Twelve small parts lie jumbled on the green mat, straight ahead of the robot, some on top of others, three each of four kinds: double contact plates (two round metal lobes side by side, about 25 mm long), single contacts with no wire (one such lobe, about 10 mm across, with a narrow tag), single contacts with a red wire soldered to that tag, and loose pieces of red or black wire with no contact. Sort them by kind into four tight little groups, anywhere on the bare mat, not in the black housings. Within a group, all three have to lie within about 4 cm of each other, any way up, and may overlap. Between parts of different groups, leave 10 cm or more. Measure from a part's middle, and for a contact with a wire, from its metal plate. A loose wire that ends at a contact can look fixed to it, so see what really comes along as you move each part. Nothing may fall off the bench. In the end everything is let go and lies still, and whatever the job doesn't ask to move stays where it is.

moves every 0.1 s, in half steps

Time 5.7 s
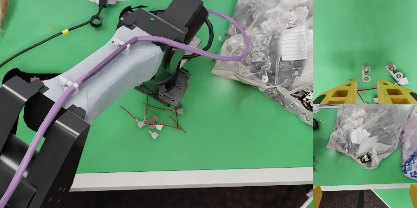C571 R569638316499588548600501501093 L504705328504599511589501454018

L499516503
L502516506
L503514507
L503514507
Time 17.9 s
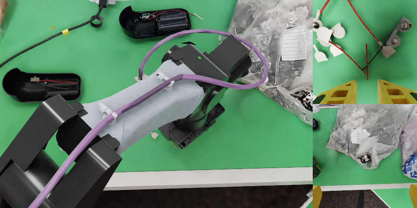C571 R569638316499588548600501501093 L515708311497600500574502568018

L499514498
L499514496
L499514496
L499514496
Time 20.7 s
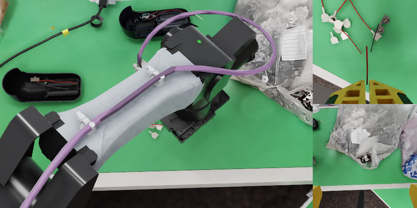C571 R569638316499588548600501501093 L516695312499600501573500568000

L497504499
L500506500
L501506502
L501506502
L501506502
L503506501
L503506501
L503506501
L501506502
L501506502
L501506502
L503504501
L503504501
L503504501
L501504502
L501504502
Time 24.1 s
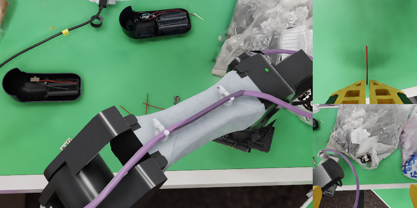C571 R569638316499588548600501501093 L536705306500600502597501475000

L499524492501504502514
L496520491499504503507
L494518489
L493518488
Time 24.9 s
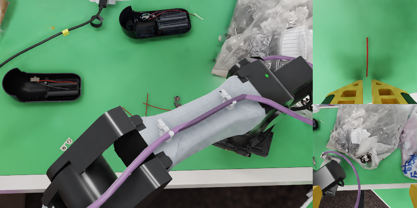C571 R569638316499588548600501501093 L536708305499600501596501473005

L500462500
L476432511500474500506
L452400525500446500506
L416408544502406499505
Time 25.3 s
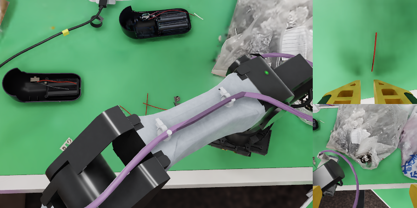C571 R569638316499588548600501501093 L534706306496600499599503483010

L390414561505376496500
L390434559507372495500
L399460544503382497500
L443486524503420497500
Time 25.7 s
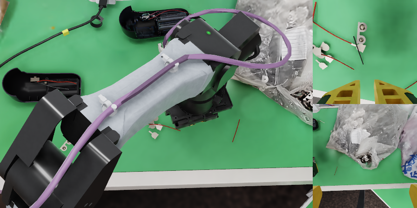C571 R569638316499588548600501501093 L518701315496600499594504535011

L478500510505452496500
L498500507508476493500
L506498511510484492500
L506494511508490493500
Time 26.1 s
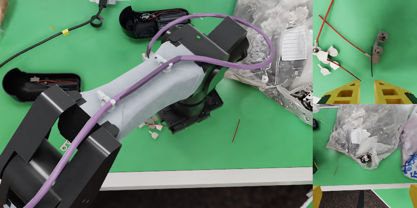C571 R569638316499588548600501501093 L514706315495600498586505550011

L506490511506490493500
L504486509506492493500
L500486504505492496500
L499484503503494497500
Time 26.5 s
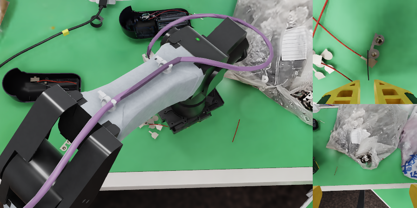C571 R569638316499588548600501501093 L515707316497600499586503551011

L500480504503494497500
L500480504503494497500
L500480504503494497500
L500480504503494497500
L500480504503496497500
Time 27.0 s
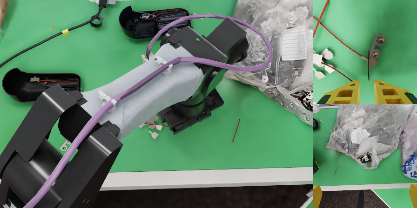C571 R569638316499588548600501501093 L515707316497600499585503552011

L500480504
L501482502
L501488502
L500494500
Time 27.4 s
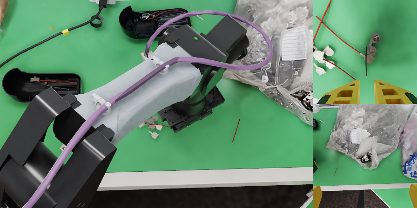C571 R569638316499588548600501501093 L515704317498600501585501553011

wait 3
L498504501
L498508505
L498516505
L498524505
L500532504
L500540504
L500544504
L496548501
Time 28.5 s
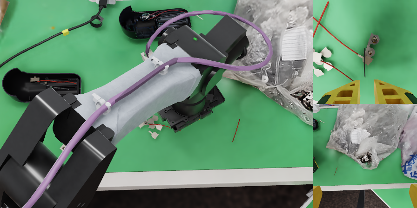C571 R569638316499588548600501501093 L515705317499600502585500553011

L496544501
L496542500
L496540501
L496540500
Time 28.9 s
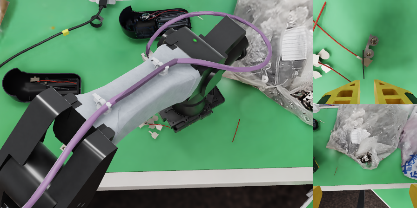C571 R569638316499588548600501501093 L515705317500600503585499553011

L496540500
L493540498
L493536498
L496524500
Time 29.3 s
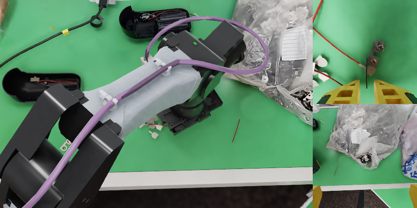C571 R569638316499588548600501501093 L515709317498600501585501553011

L501510502
L503504501
L503504501500500500496
L503504501
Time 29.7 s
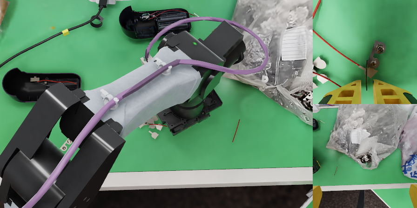C571 R569638316499588548600501501093 L515710317499600501585501553007

L500504500
L497504499
L497504499498500501495
L497504499498500501495
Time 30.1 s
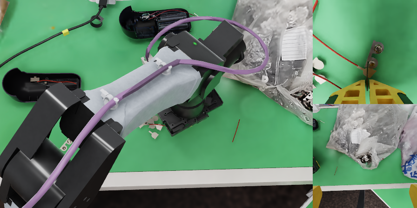C571 R569638316499588548600501501093 L515710317499600501585500553000

L497504499
L497504499
L497504499
L497486499
L497468499
L497442499
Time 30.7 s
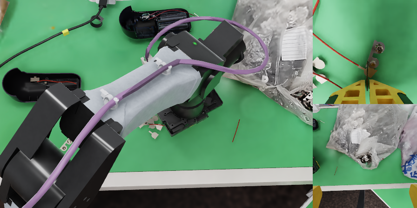C571 R569638316499588548600501501093 L515709317498600500585501553000

L499418498
L500410500
L499410496
L495426493
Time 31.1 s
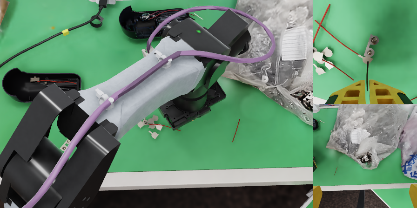C571 R569638316499588548600501501093 L515703318497600499585503553000

L495436493
L498444494
L499446498505500496500
L503446501506500493500
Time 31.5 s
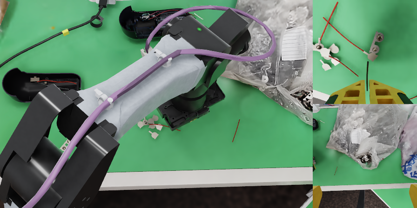C571 R569638316499588548600501501093 L514702317495600497584506553000

L503446503508500493500
L505450502508500493500
L503464503507500495500
L503484501
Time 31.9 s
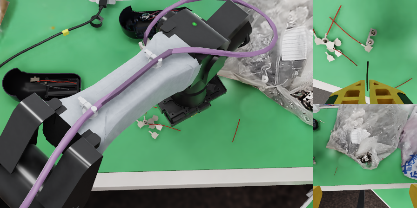C571 R569638316499588548600501501093 L515695317499600501585500553000

hold
L499508498
L500508500
L500508500
L500508500
L501508502
L499508503
L499508503
L500508500
L500508500
L500508500
L499508503
L499508503
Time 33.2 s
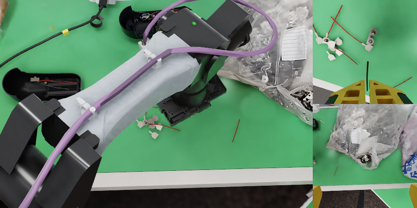C571 R569638316499588548600501501093 L515695317499600501585501553000

L498506501
L500504500
hold
hold
L513504495503522501500
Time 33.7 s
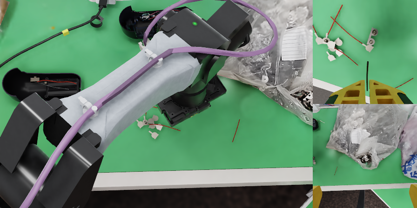C571 R569638316499588548600501501093 L515695317498600500585501553000

L527508488505542502500
L551508476510578503500
L572504469513604501500
L583500464515622499500
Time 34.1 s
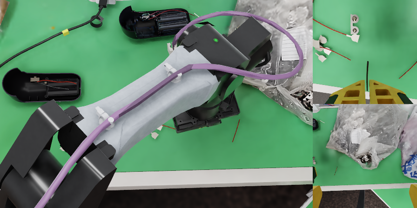C571 R569638316499588548600501501093 L522697312497600504598502522000

L584498468516628496500
L574512481515616494500
L566526488515600494500
L544544498512568493500
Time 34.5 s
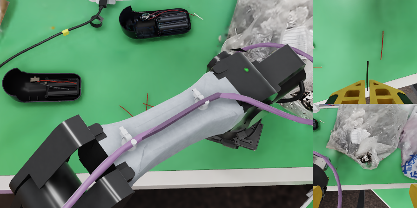C571 R569638316499588548600501501093 L532699306503599510595500469000

L525560499507542497500
L511558500504522499500
L511548502503514497500
L512530504505510496500
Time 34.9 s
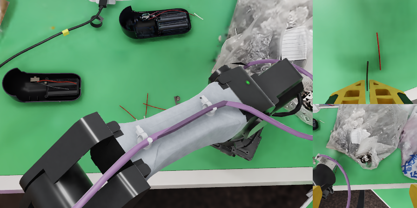C571 R569638316499588548600501501093 L532706306502599510591502460000

L511520502505508496500
L509514501503506497514
L506512498501506497507
L505512496499506498500
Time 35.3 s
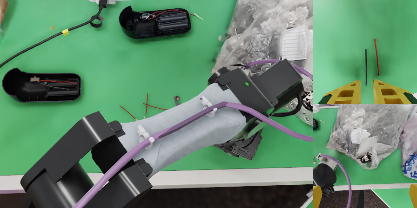C571 R569638316499588548600501501093 L533707307504599511591501459007

L502510495500506500500
L502510495500506500500
L502510495500506500500
L502508495
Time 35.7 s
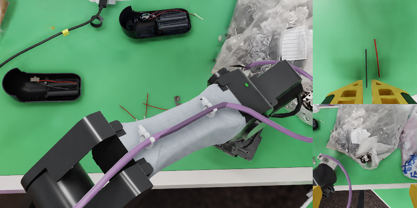C571 R569638316499588548600501501093 L533708307504599511591501458005

L502486495
L505464496
L470434511497478503520
L440404527496454506520
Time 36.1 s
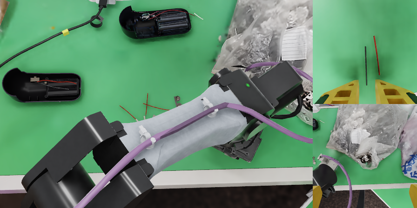C571 R569638316499588548600501501093 L533708306503599511590502457013

L397410550495418508512
L363424569496392512500
L369442571497390510500
L394454564503398507500
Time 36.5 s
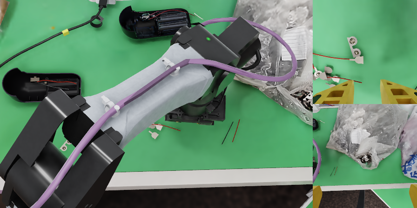C571 R569638316499588548600501501093 L514703318492600505600508504024

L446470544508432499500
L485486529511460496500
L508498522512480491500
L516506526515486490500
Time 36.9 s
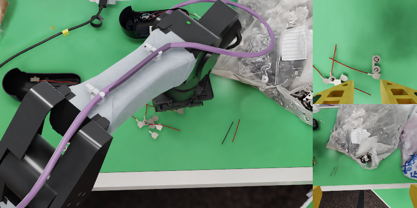C571 R569638316499588548600501501093 L511703323493599507597506524024

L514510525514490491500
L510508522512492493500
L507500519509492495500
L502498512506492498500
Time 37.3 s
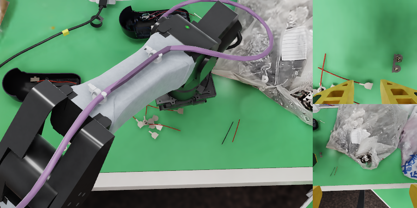C571 R569638316499588548600501501093 L512705325496599511597501525024

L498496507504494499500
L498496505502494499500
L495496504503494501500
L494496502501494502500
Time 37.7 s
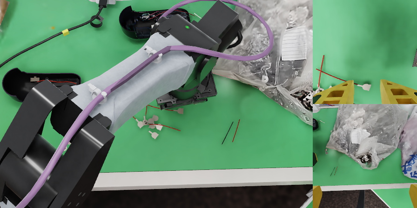C571 R569638316499588548600501501093 L513705326496599512597500526024

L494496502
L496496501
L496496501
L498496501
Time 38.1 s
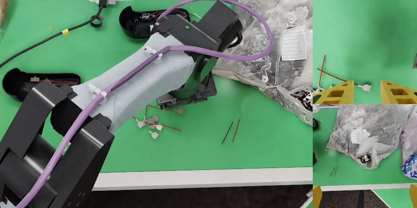C571 R569638316499588548600501501093 L512705326496599513596501527024

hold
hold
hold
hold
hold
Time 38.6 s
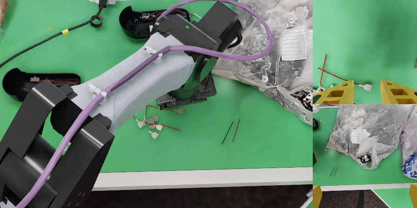C571 R569638316499588548600501501093 L512705326495599512596501528024

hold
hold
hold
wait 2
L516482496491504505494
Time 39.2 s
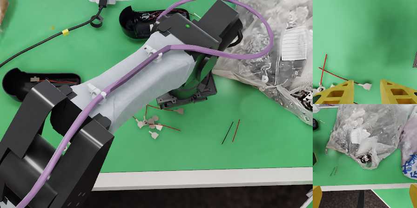C571 R569638316499588548600501501093 L512704326495599512596501528024

L530462495483508513494
L557466509485510512500
L569480508486514509500
L549506499490510508500
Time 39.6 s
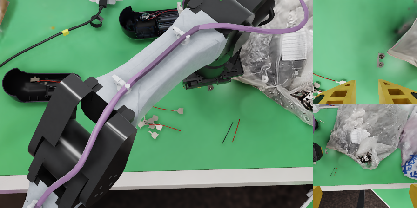C571 R569638316499588548600501501093 L524698333495599511597503524020

L523520493493506505500
L504526494498504501500
L510528505505502496500
L514530508506502493500
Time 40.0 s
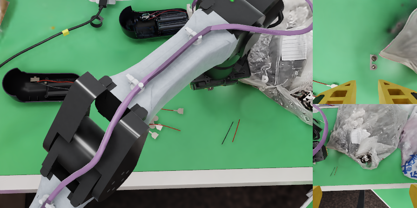C571 R569638316499588548600501501093 L525701332493599510597504523020

L515528511508502493500
L515518511506502493500
L512512508504502494500
L508510505
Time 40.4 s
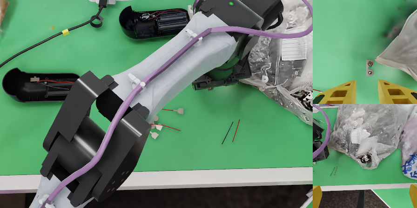C571 R569638316499588548600501501093 L526703334495599512597502523020

L508510503
L507510502
L507510502
L504510500
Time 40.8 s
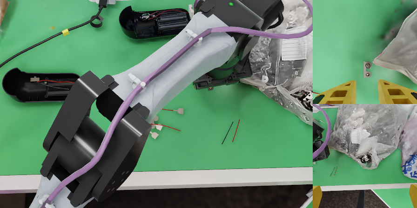C571 R569638316499588548600501501093 L527703334496599513597501523020

L503508497
L501506497
hold
hold
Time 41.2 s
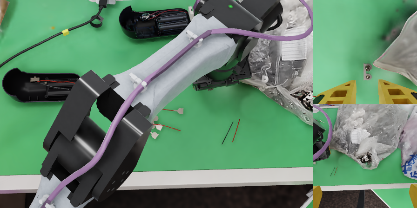C571 R569638316499588548600501501093 L527704334496599513597501523020

hold
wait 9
L503502497
L505506496
L505512496
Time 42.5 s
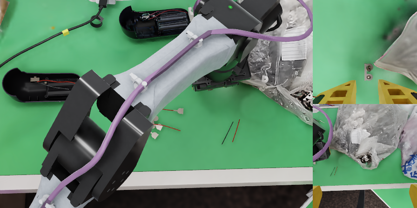C571 R569638316499588548600501501093 L527705334496599512598501522020

L506518498
L506522498
L509524501
L509524501
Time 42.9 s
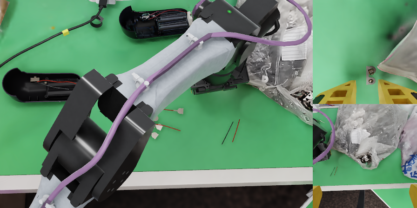C571 R569638316499588548600501501093 L526708333496599512598501522020

L510522503
L509520501
L506516500
L506514500
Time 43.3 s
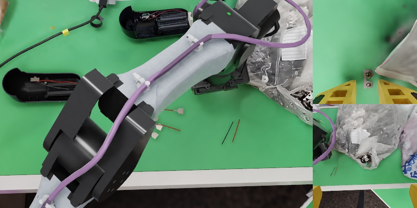C571 R569638316499588548600501501093 L527709334497599513598500522020

L506514498
L506512498
L506512498
L506512498
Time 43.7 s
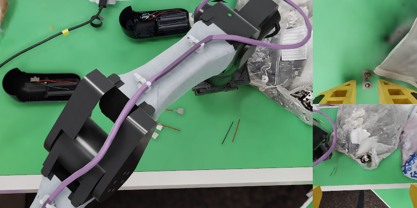C571 R569638316499588548600501501093 L527709334497599513598500522019

L502510499
L500506500
L500504500501500502481
L500506500501500502481
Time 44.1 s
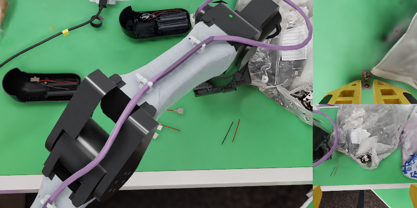C571 R569638316499588548600501501093 L528710334497599513598500521008

L497488499499500503493
L497470499499500503493
L497444499499500503493
L497420499
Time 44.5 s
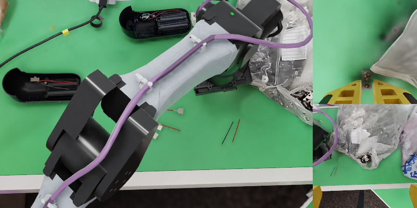C571 R569638316499588548600501501093 L528707334497599513598500521008

L489410483
L476414464
L458434433
L447438415
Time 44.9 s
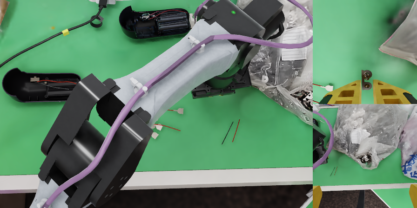C571 R569638316499588548600501501093 L524704327493599508598505520008

L462438439507496495493
L494440483513496489493
L511448513514496486492
L508458514513496489493
